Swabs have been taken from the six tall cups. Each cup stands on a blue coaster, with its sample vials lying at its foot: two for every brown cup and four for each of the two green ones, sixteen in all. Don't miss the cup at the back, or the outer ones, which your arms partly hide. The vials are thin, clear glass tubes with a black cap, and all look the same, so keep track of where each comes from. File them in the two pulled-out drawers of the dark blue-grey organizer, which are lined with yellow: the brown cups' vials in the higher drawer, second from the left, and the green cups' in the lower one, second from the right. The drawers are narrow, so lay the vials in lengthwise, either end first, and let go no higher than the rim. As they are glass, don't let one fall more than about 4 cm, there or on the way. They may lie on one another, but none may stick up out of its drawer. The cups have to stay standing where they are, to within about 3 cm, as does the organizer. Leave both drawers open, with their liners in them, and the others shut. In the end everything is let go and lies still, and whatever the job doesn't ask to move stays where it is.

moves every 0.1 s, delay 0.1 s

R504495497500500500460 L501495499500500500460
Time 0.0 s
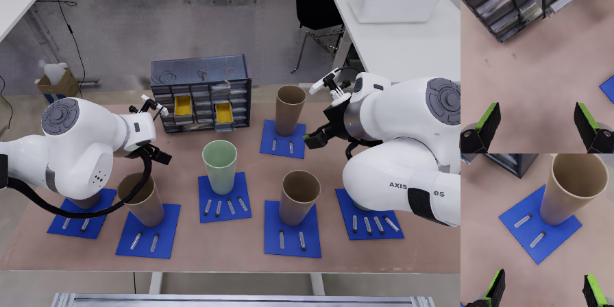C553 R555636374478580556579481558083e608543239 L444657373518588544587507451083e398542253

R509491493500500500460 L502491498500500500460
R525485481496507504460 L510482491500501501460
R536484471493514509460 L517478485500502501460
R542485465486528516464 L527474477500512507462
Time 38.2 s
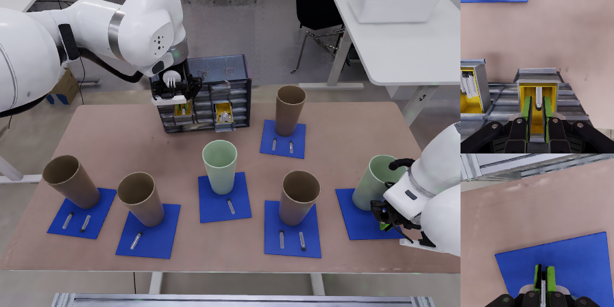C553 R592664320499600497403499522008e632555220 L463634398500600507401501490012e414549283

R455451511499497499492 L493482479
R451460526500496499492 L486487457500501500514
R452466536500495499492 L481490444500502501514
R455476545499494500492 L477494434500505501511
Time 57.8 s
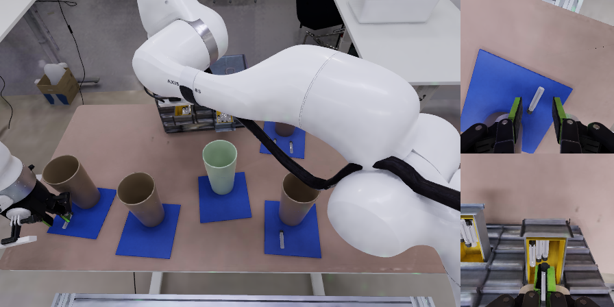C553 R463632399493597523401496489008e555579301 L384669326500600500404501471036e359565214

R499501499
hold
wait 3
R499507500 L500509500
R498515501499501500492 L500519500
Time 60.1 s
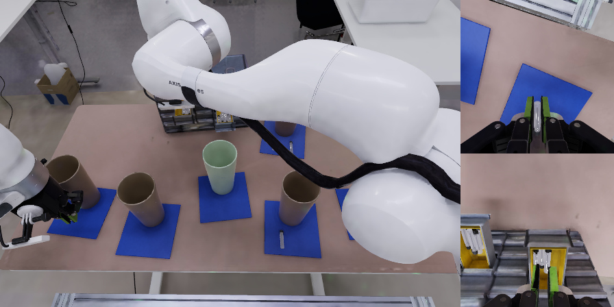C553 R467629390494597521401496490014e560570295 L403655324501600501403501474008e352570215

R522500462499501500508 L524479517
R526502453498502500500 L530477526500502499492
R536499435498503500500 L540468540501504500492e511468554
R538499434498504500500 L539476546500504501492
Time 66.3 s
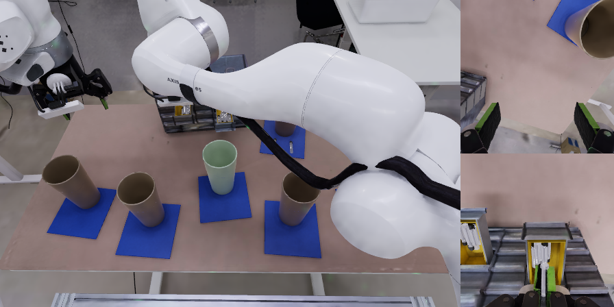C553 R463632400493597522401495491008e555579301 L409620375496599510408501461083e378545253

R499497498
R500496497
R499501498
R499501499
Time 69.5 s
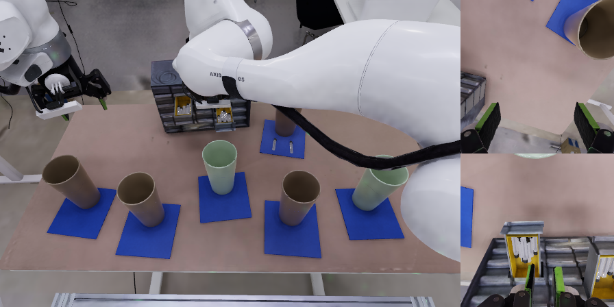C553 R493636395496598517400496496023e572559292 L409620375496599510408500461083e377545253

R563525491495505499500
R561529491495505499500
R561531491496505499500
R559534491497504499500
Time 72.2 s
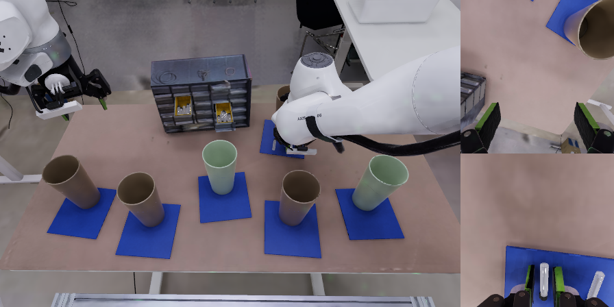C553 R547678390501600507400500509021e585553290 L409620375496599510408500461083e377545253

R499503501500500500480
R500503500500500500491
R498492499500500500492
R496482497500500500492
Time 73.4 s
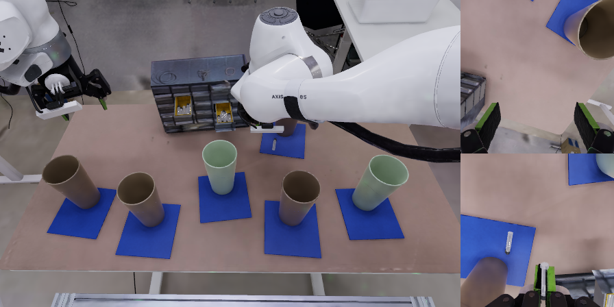C553 R515647388496599513400496500008e583551284 L409620375496599510408500461083e377545253

R441477512505495501492
R441479514504496501492
R440482516504496500492
R438483516503497499492
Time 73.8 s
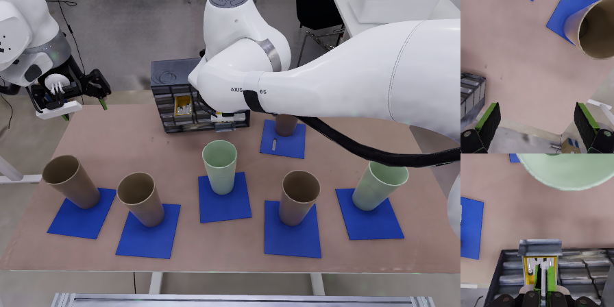C553 R489637392493598520401495492008e574558290 L409620375496599510408500461083e377545253

R444486517
R449486516
R464490512
R476494508
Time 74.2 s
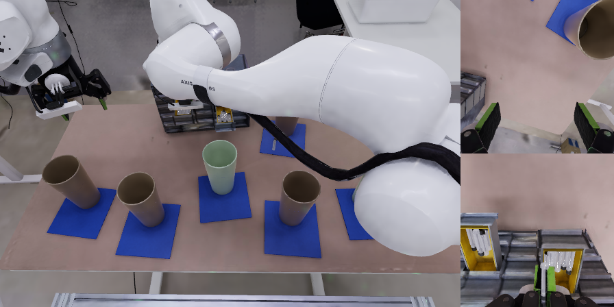C553 R467633397493597521401495489008e559573300 L409620375496599510408500461083e377545253

R491497505
R498497502
R501497500
R501498500
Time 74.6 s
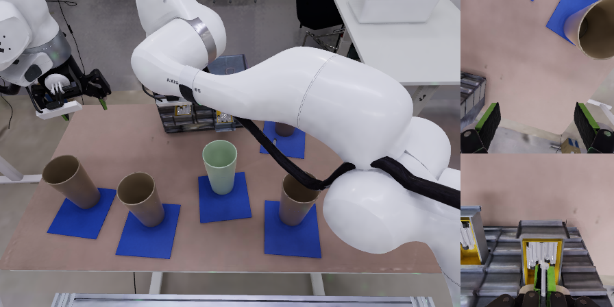C553 R462632399493598521401495490008e554582303 L409620375496599510408500461083e377545253

hold
hold
hold
hold
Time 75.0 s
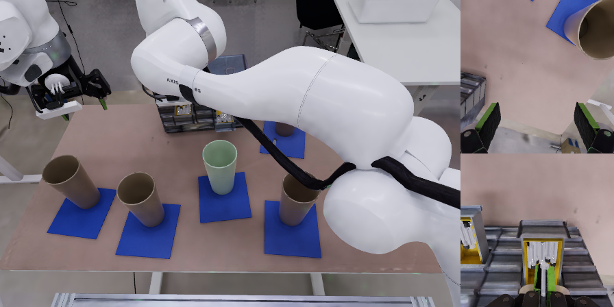C553 R463632399493597521401496490008e554582303 L409620375496599510408500461083e377545253

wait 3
R500506500
R501513500
R500519500
R500521500
R500515501
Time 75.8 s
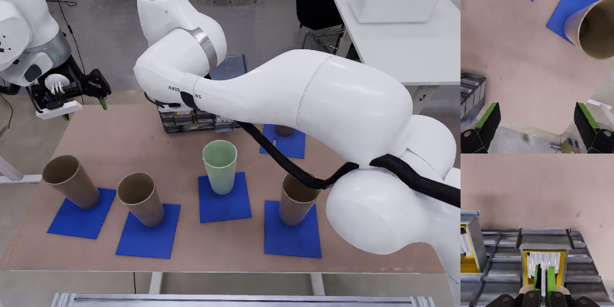C553 R463639399494598521401496490008e555581302 L409620375496599510408500461083e377545253

R500510501
R500503501500500501514
R499502500500500501505
R499500500500500501505
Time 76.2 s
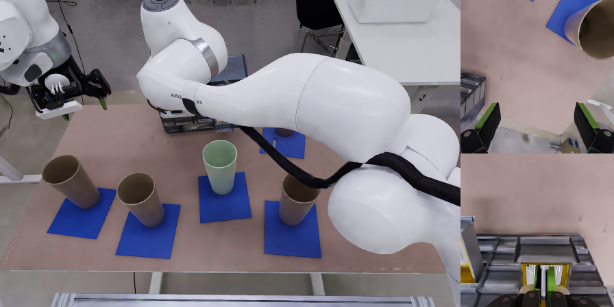C553 R463641399493597522401496490012e555580302 L409620375496599510408500461083e377545253

R501501499
R500493500
R500487500
R499479499
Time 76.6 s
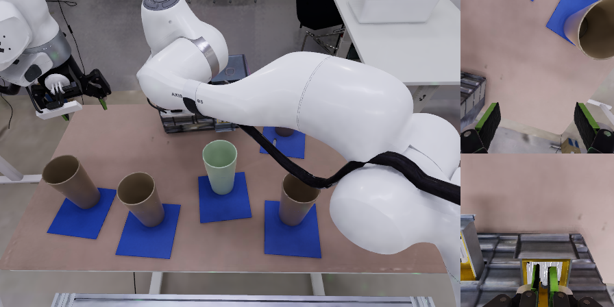C553 R463638399493597522401495490012e555579302 L409620375496599510408500461083e377545253

R499476499
R507480497
R516488496
R535500494498502500510
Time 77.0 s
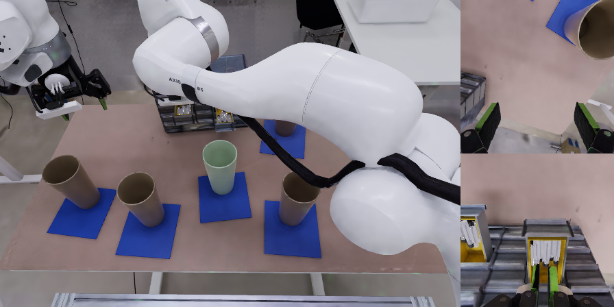C553 R465631399494597522401496490012e557577301 L409620375496599510408500461083e377545253

R548506494498503500510
R558514494497506500508
R560517493496508501500
R559520493494510500500
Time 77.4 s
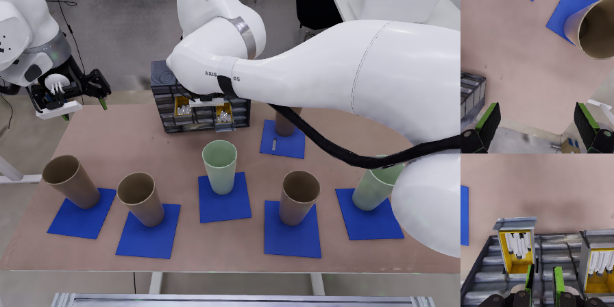C553 R489634396497598518400497499023e570562294 L409620375496599510408500461083e377545253

R559520494494510500500
R554525494495510500500
R552531493496510500500
R548540493496509499500
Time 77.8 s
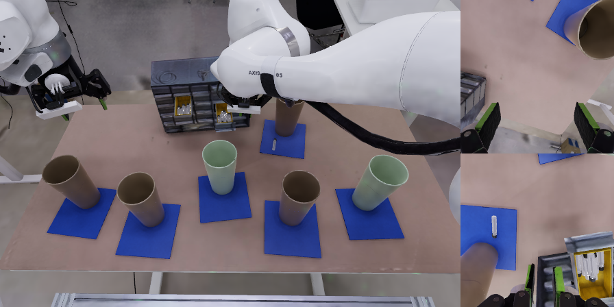C553 R511643394500599511401498513023e579555290 L409620375496599510408500461083e377545253

R544543494497508499500
R535544495498504500500
R528543495
R515533498
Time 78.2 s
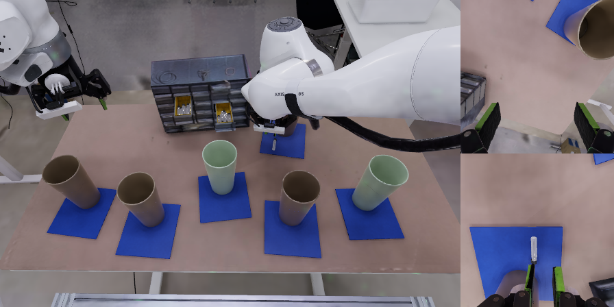C553 R530661392503600506403501522023e583553290 L409620375496599510408500461083e377545253

R506524501
R498510502
R498503501
R498499500
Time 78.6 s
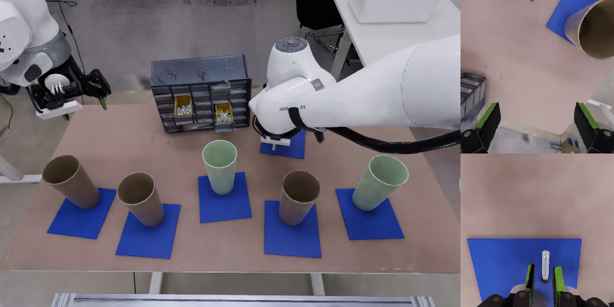C553 R533670392502600506402501522023e583554291 L409620375496599510408500461083e377545253

hold
hold
hold
R499509501
R499519502
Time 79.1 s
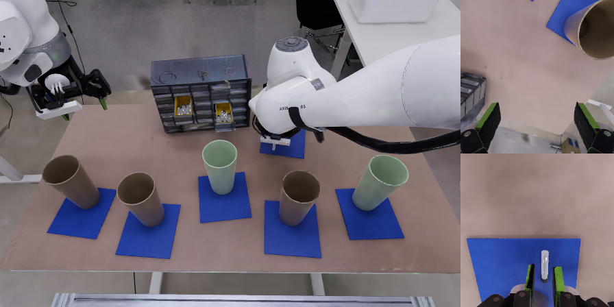C553 R533670392502600506402500522023e583555292 L409620375496599510408500461083e377545253

R499523503
R499518503
R500508502
R500506501
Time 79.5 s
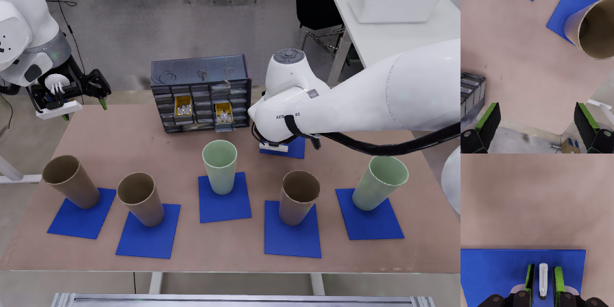C553 R532677392502600506402500522023e581557294 L409620375496599510408500461083e377545253

R500504501500500500477
R500503501500500500477
R500503500500500500480
R500503500500500500491
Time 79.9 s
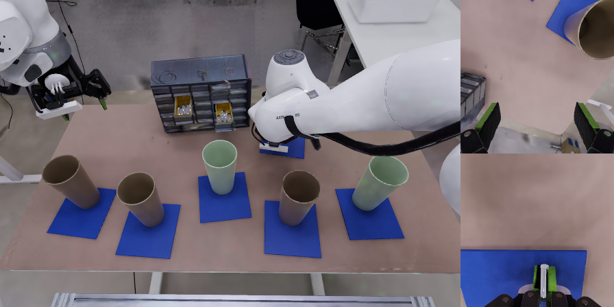C553 R533678392502600506402500522008e581557294 L409620375496599510408500461083e377545253

R498491499500500500492
R496480499500500500492
R486459499501499500492
R478447499501498500492
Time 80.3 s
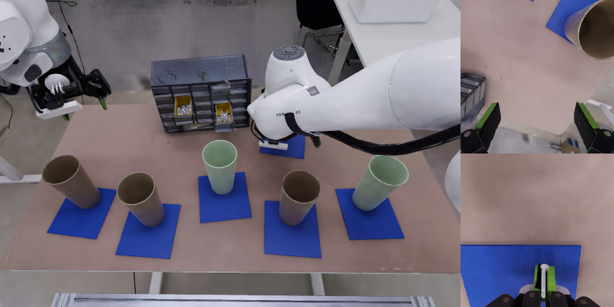C553 R531672392501600507402500522008e581556293 L409620375496599510408500461083e377545253

R467444501502495501492
R463447505503492501492
R455454508505490501492
R450458508505489500492
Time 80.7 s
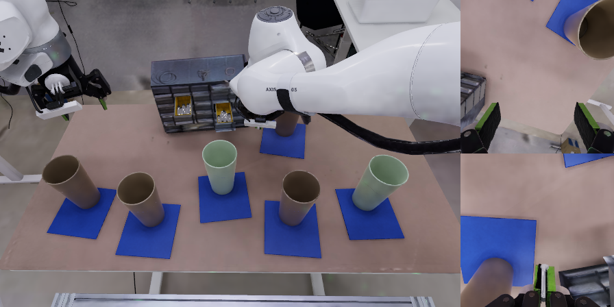C553 R516649393498599512401497512008e581554289 L409620375496599510408500461083e377545253

R443469507505490500492
R440475508505490500492
R437482507505491500492
R435484507505492500492
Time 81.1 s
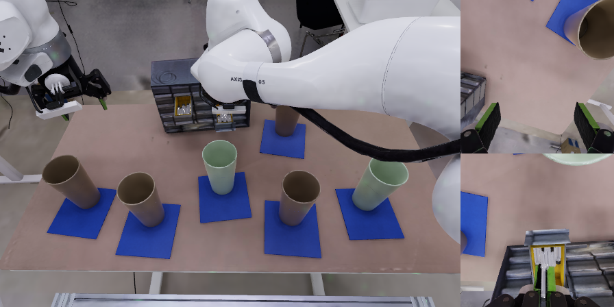C553 R491637396494598519400495495008e573559292 L409620375496599510408500461083e377545253

R441486507503496500492
R446488506
R462492506
R474496505
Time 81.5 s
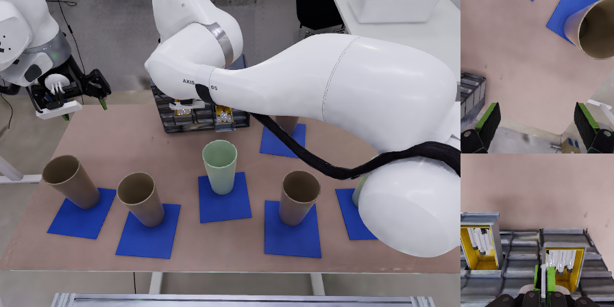C553 R467632397492597522401494489008e560572299 L409620375496599510408500461083e377545253

R491498504
R499497502
R502498500
R502499500
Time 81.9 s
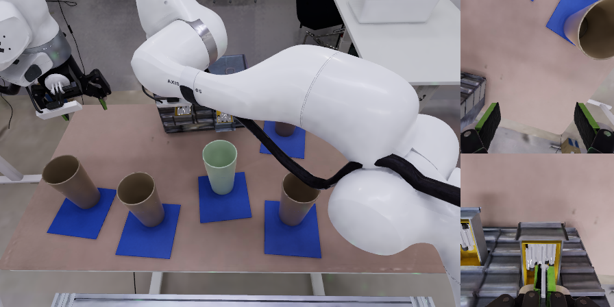C553 R462632398492597522401495490008e555580302 L409620375496599510408500461083e377545253

hold
R501498501
hold
hold
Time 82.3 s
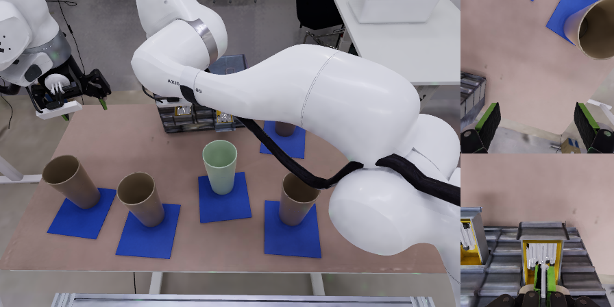C553 R463632398493597522401495490008e555580302 L409620375496599510408500461083e377545253

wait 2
R501506500
R502512500
R501519501
R500520500
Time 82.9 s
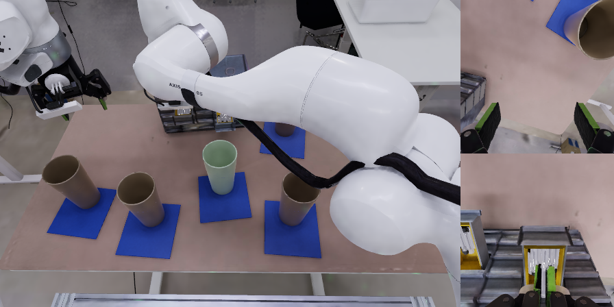C553 R463635398493597522401495490008e555579302 L409620375496599510408500461083e377545253

R500515500
R500510500
R501503500500500500514
R500502500500500500505
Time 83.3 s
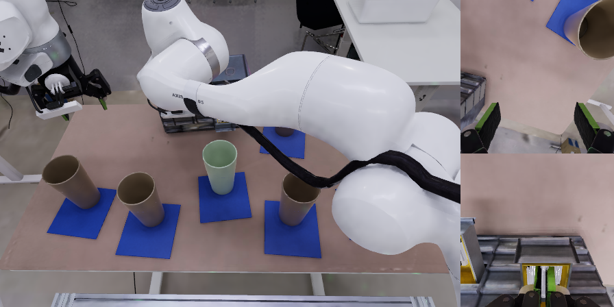C553 R463641398493597522401495490008e556579302 L409620375496599510408500461083e377545253

R500500500500500500505
R501500500
R500493500
R500487500
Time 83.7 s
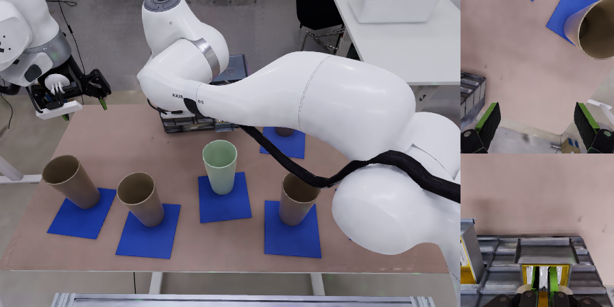C553 R463640398493597522401495490012e556579302 L409620375496599510408500461083e377545253

R500479500
R500476499
R502474492500500500540
R503474484500500500540
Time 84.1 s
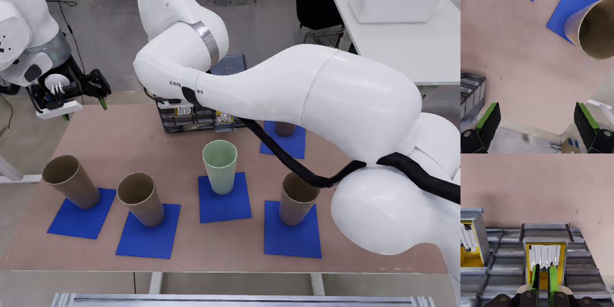C553 R464632398493597522401495490014e556578301 L409620375496599510408500461083e377545253

R506476472500500500540
R507477465500500500540
R506487472500500500540
R504494484500500500538
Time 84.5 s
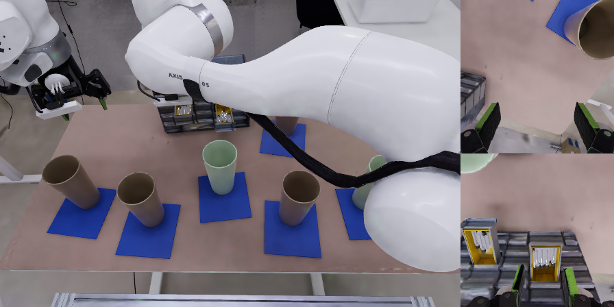C553 R466621387493597522401495490050e560568295 L409620375496599510408500461083e377545253

R501501496500500500528
R500501499500500500518
R500499499500500500509
hold
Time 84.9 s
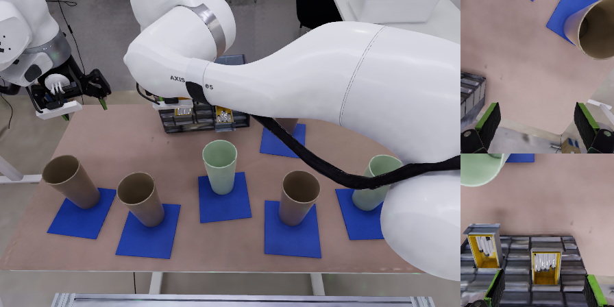C553 R466620385493597522401496490083e562565292 L409620375496599510408500461083e377545253

hold
hold
hold
hold
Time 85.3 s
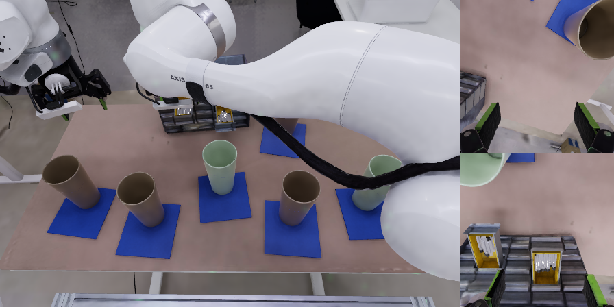C553 R466620385494597522401496490083e562565292 L409620375496599510408500461083e377545253

hold
hold
hold
hold
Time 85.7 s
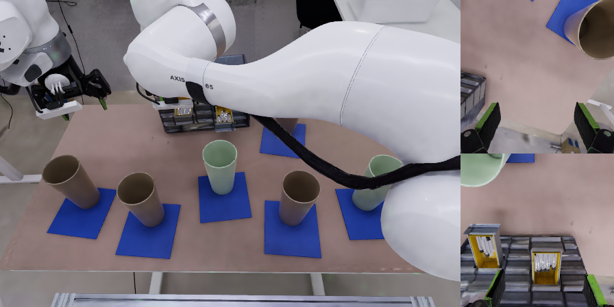C553 R466620384494597522401496490083e562565292 L409620375496599510408500461083e377545253

hold
hold
hold
hold
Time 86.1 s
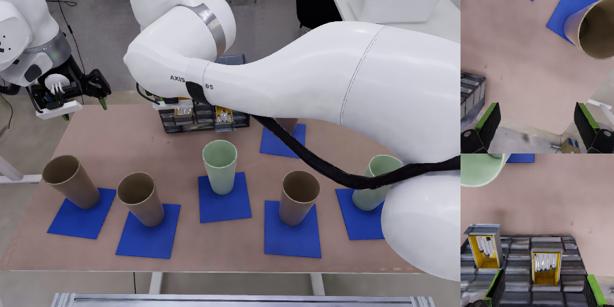C553 R466620384494597522401496490083e562565292 L409620375496599510408500461083e377545253

done
